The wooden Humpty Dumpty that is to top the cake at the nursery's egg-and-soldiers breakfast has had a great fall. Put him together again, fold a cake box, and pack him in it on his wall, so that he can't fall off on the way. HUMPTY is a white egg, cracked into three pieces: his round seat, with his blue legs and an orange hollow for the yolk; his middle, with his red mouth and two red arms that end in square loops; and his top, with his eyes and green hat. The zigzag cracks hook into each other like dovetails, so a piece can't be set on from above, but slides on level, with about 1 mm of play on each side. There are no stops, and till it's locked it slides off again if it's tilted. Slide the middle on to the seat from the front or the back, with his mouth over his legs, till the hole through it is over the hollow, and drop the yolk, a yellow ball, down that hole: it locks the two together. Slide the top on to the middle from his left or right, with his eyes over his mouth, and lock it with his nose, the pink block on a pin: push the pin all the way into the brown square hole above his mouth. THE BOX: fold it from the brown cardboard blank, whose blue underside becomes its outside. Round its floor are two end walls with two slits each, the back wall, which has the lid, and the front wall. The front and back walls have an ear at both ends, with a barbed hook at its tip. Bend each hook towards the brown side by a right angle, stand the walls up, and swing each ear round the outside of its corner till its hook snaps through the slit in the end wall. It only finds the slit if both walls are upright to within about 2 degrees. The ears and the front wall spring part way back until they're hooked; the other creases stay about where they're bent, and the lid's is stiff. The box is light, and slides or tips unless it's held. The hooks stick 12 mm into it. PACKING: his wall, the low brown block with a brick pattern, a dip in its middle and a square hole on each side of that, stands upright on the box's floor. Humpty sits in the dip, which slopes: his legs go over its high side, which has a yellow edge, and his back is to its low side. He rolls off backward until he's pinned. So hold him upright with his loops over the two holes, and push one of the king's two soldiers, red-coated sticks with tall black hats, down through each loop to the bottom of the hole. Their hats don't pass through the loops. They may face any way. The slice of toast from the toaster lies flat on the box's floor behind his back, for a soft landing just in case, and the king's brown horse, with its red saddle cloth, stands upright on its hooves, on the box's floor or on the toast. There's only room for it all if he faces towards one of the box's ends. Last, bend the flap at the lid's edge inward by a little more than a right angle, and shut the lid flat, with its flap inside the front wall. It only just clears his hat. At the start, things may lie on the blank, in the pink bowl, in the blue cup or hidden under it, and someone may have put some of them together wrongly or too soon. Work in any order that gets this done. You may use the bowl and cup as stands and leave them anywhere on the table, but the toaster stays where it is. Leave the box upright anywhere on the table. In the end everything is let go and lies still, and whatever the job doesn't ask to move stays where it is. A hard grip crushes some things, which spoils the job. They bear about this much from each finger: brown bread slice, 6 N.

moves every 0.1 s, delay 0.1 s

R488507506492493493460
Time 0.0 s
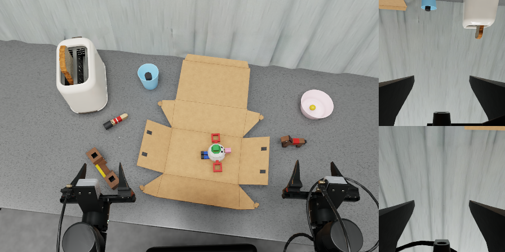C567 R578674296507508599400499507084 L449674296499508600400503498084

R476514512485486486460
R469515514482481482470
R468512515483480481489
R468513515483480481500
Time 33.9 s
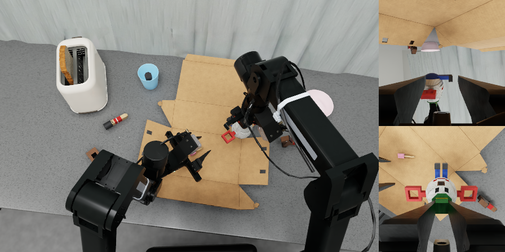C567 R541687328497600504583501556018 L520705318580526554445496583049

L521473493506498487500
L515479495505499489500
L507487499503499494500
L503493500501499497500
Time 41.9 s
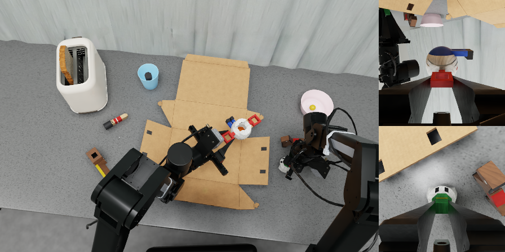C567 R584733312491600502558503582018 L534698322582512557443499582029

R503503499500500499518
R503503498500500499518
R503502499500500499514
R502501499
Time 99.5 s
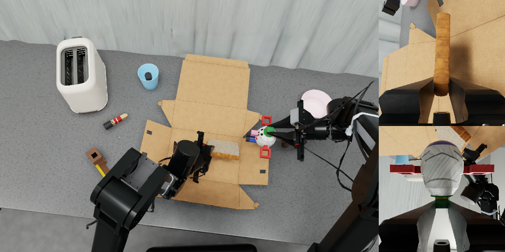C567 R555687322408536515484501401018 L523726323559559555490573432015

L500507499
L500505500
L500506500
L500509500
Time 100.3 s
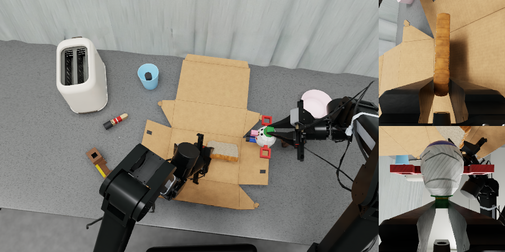C567 R555687322408536515484501401018 L523730323559559555490573432015

L500502499
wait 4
L500502499500500500510
L500502499500500500510
L500501500501500500506
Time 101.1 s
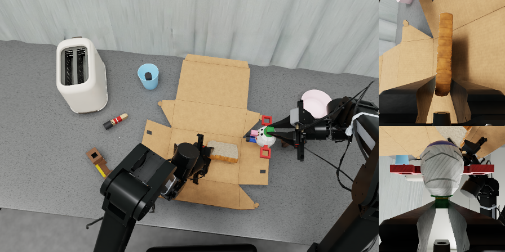C567 R555687322408536515484501401018 L523731323559560555490573432024

hold
L500501500500500500513
L500501499500500500513
L500501499500500500507
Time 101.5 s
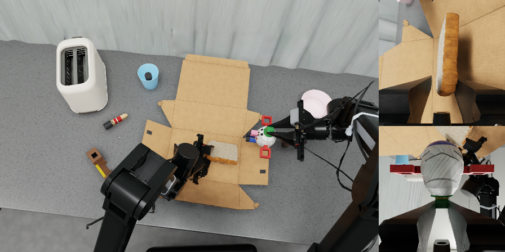C567 R555687322408536515484501401018 L523731323559559555490573433036

hold
hold
hold
L500500500500500500514
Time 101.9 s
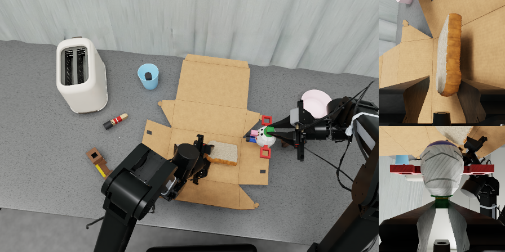C567 R555687322408536515484501401018 L523731323559559555490573433037

L500500500500500500514
L500500500500500500507
hold
hold
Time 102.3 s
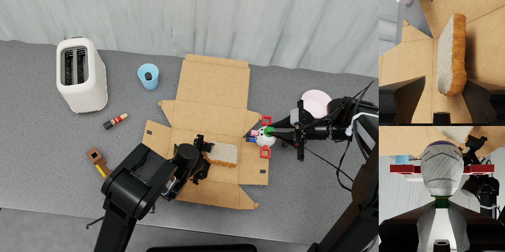C567 R555687322408536515484501401018 L523731323559559555490573433050

hold
L500500500500500500514
L500500500500500500514
L500500500500500500507
hold
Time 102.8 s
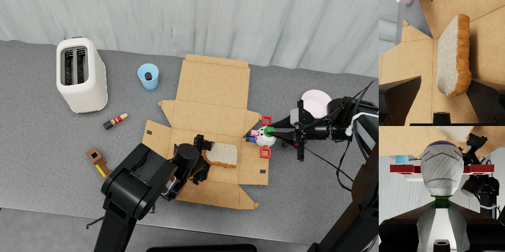C567 R555687322408536515484501401018 L523731323559559555490573433063

hold
hold
L495498496
L490496491
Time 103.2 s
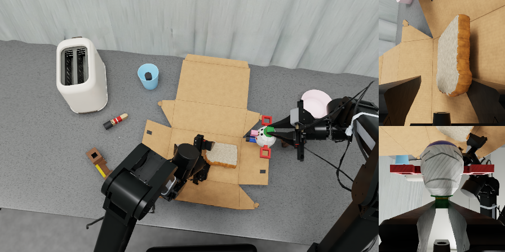C567 R555687322408536515484501401018 L523731322559559555490573432063

L487493490
L488490492
L489491491
L489491490
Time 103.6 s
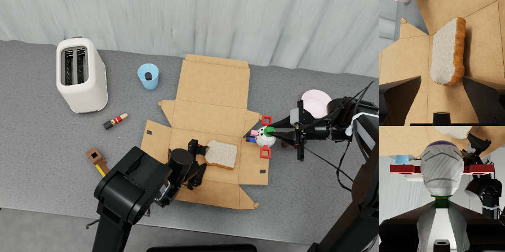C567 R555687322408536515484501401018 L517730317558560555490573432063

L489491490
L489491490
L493473494
L497455498
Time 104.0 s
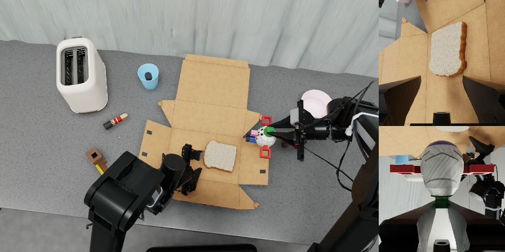C567 R555687322408536515484501401018 L513725313558560556490573432063

L499467499
L498493496
L498505496497501501500
hold
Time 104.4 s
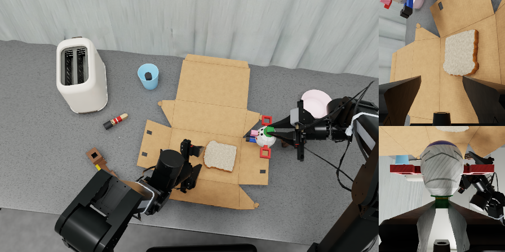C567 R555687322408536515484501401018 L513716313559559556490574433063

hold
hold
hold
L487480499499501507494
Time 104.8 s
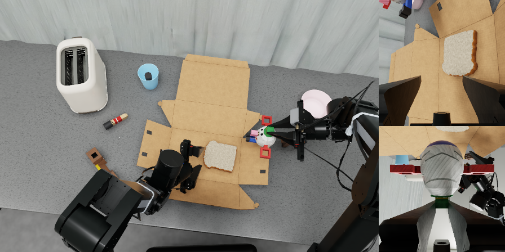C567 R555687322408536515484501401018 L513716313559559555490573433063

L475459497498501513494
L467450496498501517500
L461459491495501521500
L454467489492502524500
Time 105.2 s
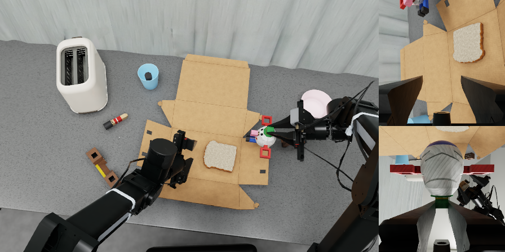C567 R555687322408536515484501401018 L503698313549568554477570432058

L449470489490504525500
L442481487487506526500
L438490485485508526500
L436504484483511524500
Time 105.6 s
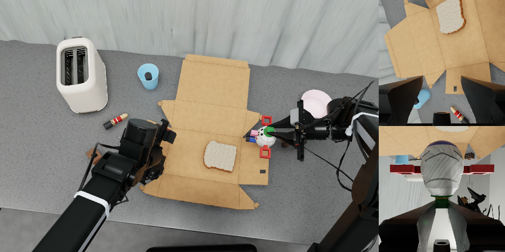C567 R555687322408536515484501401018 L486688310531584544458553426058

L437513485481513521500
L443525486481514516500
L448531488482514512500
L454538490484513508500
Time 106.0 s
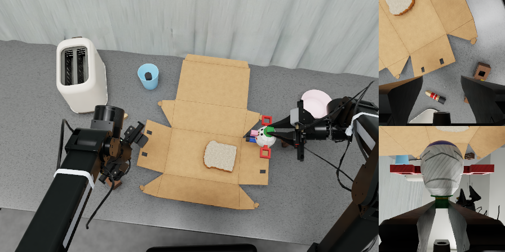C567 R555687322408536515484501401018 L460697304514598514437520425058

L458543493486512506500
L464548494488510503500
L469550495489509501500
L474545498492507500500
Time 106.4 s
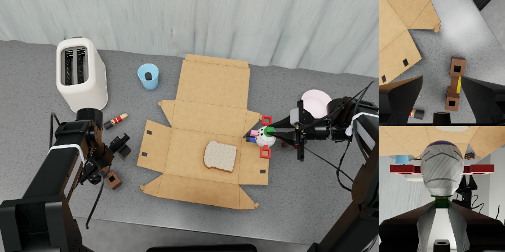C567 R555687322408536515484501401018 L446716300512599494428505430058

L478539499494506500500
L484528499496505501500
L488521499496504501500
L494510500498502501500
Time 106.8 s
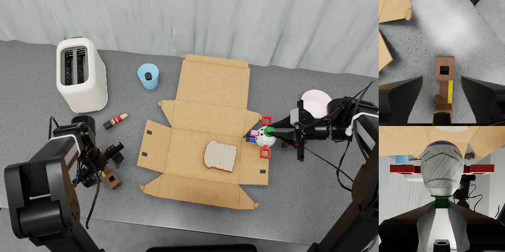C567 R555687322408536515484501401018 L440728299512598487424500435058

L497503501
hold
hold
hold
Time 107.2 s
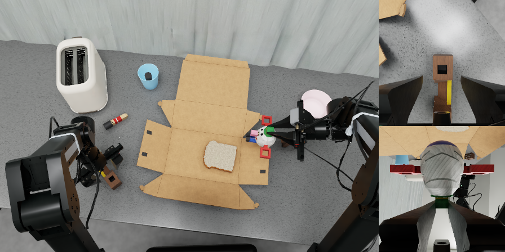C567 R555687322408536515484501401018 L439729300511598487423500436058

hold
hold
L501510497
L502518496
L502520497
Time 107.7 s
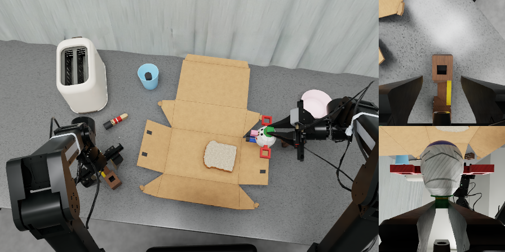C567 R555687322408536515484501401018 L439732299511598486423499436058

L502516500
L502513500
L501508500
L501506500
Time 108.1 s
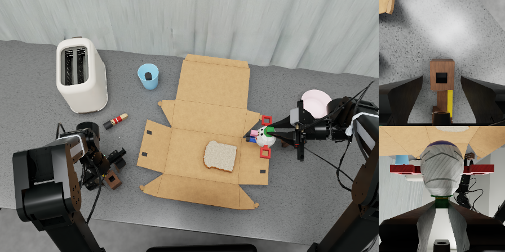C567 R555687322408536515484501401018 L440737298511598486423499436058

L501507499
L501508498
L501508498
L501508499
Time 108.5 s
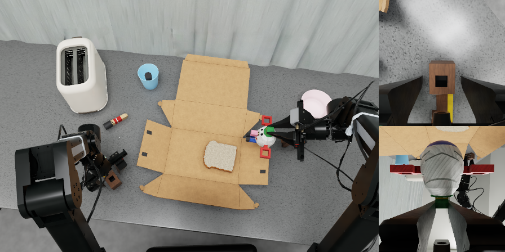C567 R555687322408536515484501401018 L440740298511598486423499436058

L501506499
L501503500500499500460
L501501500500499500460
L501501499500500500460
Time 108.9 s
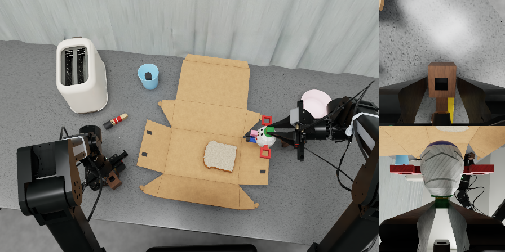C567 R555687322408536515484501401018 L440741298511598486423499436036

L500501500500500500465
L500501500500500500465
L500501500500499500465
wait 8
L501477499
L501454499
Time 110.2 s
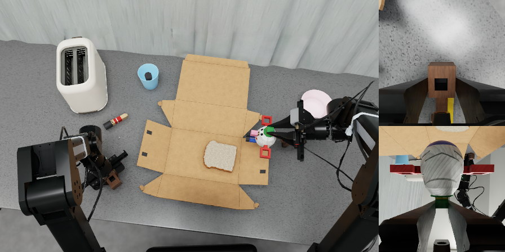C567 R555687322408536515484501401018 L440741298511598486424499436036

L506440503500503500490
L512439506500506499490
L519442506498510499490
L522442508498511500490
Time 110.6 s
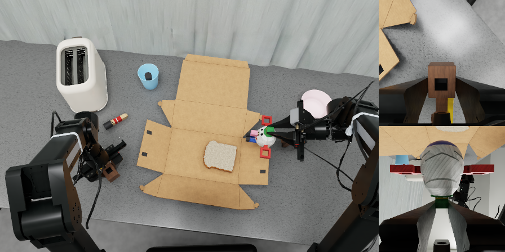C567 R555687322408536515484501401018 L444718301510599487421500439036

L527446509499513500490
L530448509499514500490
L531460508499514500490
L531472506499514501490
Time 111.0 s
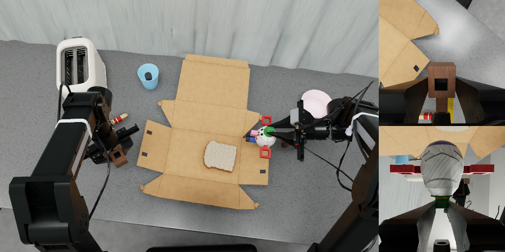C567 R555687322408536515484501401018 L455699307508599486412501453036

L530479505498514501490
L518485503499509501490
L520492502500509500490
L527497503500512501490
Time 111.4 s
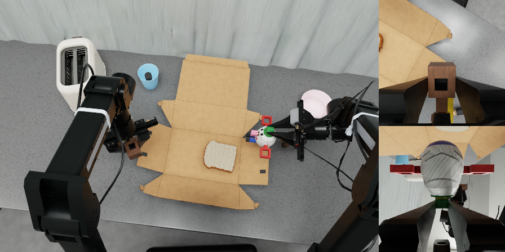C567 R555687322408536515484501401018 L464695309505598483407499465036

L538498505500515500490
L523497503500510500490
L520502501500509500490
L524508500501510500490
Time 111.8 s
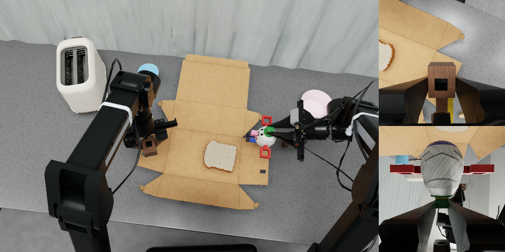C567 R555687322408536515484501401018 L475696311503598482403499478036

L534513500501513500490
L523507502501509499490
L519511502501508500490
L521517501502508500490
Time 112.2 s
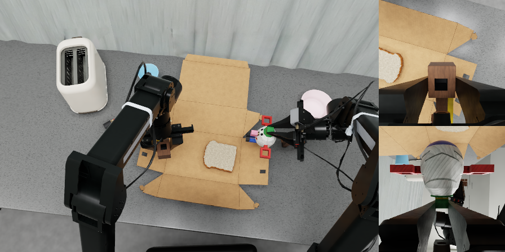C567 R555687322408536515484501401018 L485701310501598481401499489036

L528523499502510499490
L518514500502507499490
L514516500501506499490
L516522499501507499490
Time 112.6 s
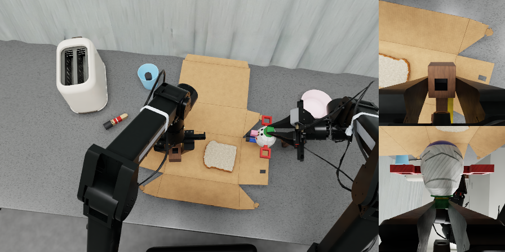C567 R555687322408536515484501401018 L493709310500598482400499498036

L522529497501509500490
L516517499501506499490
L513517501502505499490
L514524500502506500490
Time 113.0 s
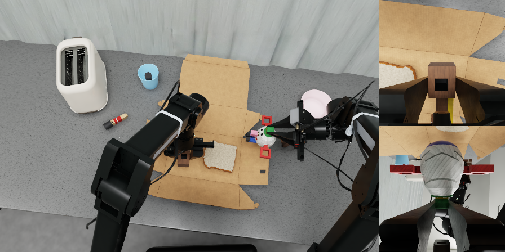C567 R555687322408536515484501401018 L499719309499598482400500505036

L518531497501507500490
L513519498501505499490
L508515501501504499490
L506516502501503499490
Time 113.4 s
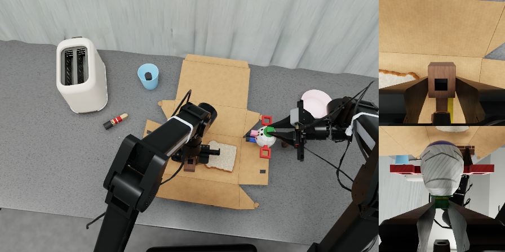C567 R555687322408536515484501401018 L503729307497598482401499510036

L507519501501503499490
L507515500501503499490
L506511501501503499490
L504507501
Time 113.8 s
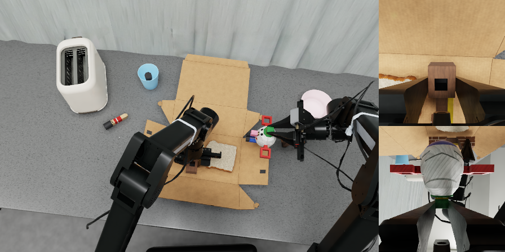C567 R555687322408536515484501401018 L505736307497598482401499512036

L503506501
L502505501
L501506501
L501506501
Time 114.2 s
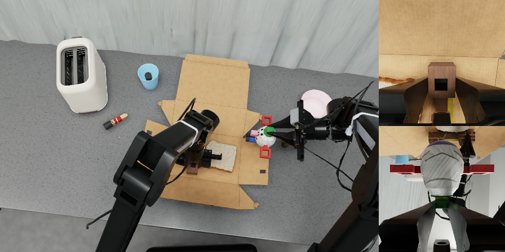C567 R555687322408536515484501401018 L506739307497598483401499513036

L501506501
L501502501
hold
hold
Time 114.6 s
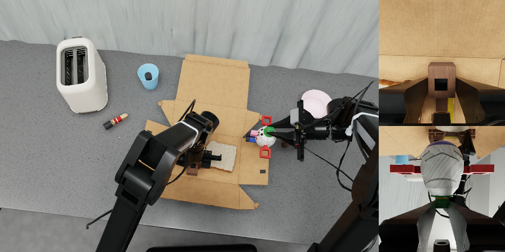C567 R555687322408536515484501401018 L506741307497598483401499513036

L501500501500502500518
L501500501501502500518
L501500500501501500515
hold
L500498501
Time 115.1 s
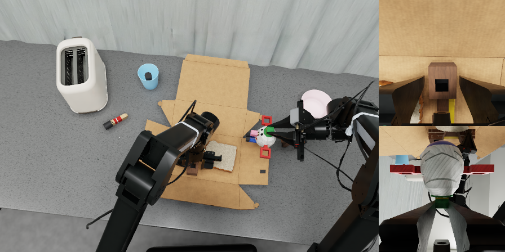C567 R555687322408536515484501401018 L506741307497598483401499514053

L500498501
L500498501
L500498500
hold
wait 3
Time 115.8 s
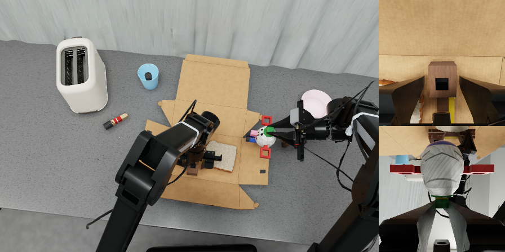C567 R555687322408536515484501401018 L506741307497599484401499514053

R497490520 L499477504499499500500
R495481539 L498453508500498500500
R486478548 L487442512500488498500
R480481546 L475446511499479498500
R466492536498500502490 L467451511498473498500
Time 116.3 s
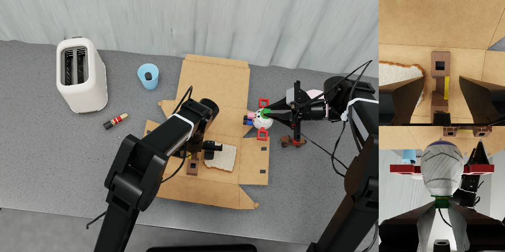C567 R550681338408537515485502401018 L502722312501599484400501502053

R456502526 L467452512498471498500
R450512511 L466455514499468496493
R450517501 L461459516498465496493
R455521494501501500490 L456466518498461496500
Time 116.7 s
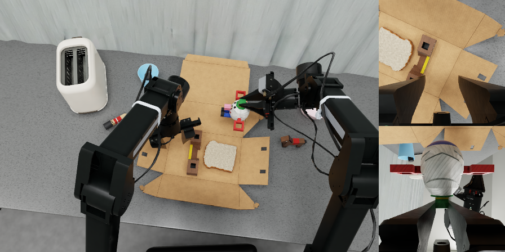C567 R531685340407536512486498401018 L488704318510599486407505462047

R458523490 L454472519497458495500
R461525484 L453482521497456494500
R462524481503502500490 L452490522497456494500
R464524479504502501490 L452499524498456493500
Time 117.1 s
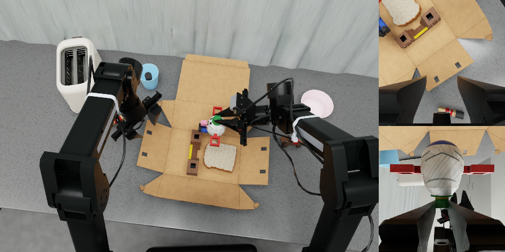C567 R517695332407536511487497401018 L471696325521597491436507424047

R465524479504502501490 L452505526499456492500
R472524485504502500490 L453516526498457492500
R479526491504502500490 L454525526497458492500
R490525499504503500490 L457536524497462492500
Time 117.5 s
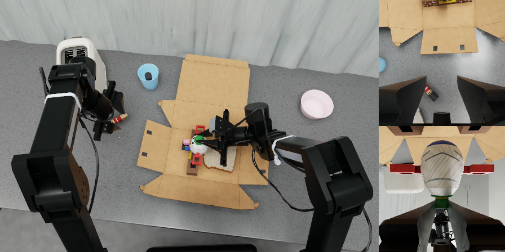C567 R504707321407536511487497401018 L448700335532595505494507400047

R496522505504502500490 L459541523498465492500
R500510508505502501490 L464546521499469492500
R500502507504502500490 L467549520500472493500
R500497507504502500490 L473544517500477494500
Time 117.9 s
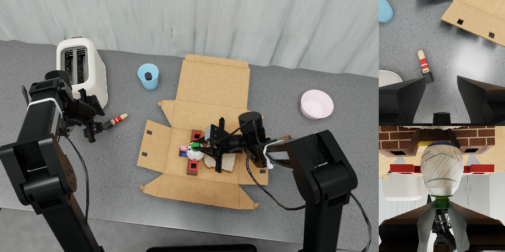C567 R503713320407536511487498401018 L433717342535592517535503406047

R501498506503502500490 L477538515500480495500
R501498505503501500490 L484528512500485496500
R500498505503501500490 L488522509500489497500
R500499505 L494512505500494498500
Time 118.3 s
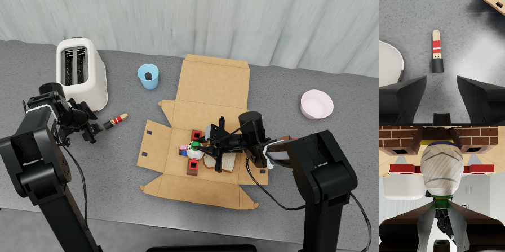C567 R503713321407536512486498401018 L425729345535591523553501415047

R501499504 L497506502
R500499502 L499502501
L500502500
L500502500
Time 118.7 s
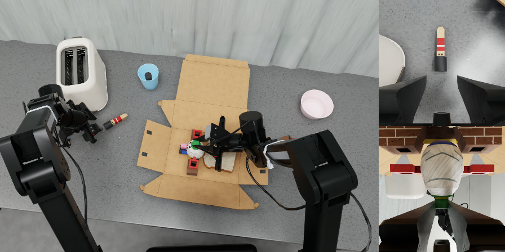C567 R504713322408536513485500401018 L425730346535591524555501417047

L500502500
L500502500
hold
hold
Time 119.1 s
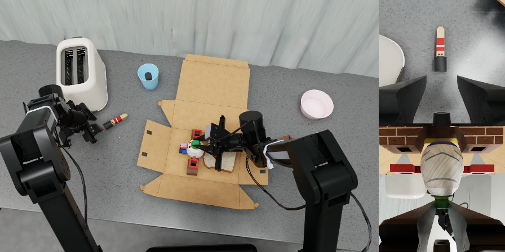C567 R503712322408536513485500401018 L425730346535590524555500417047

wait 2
R500503501
R500506501500500501490
R500506501
R500506501500499501490
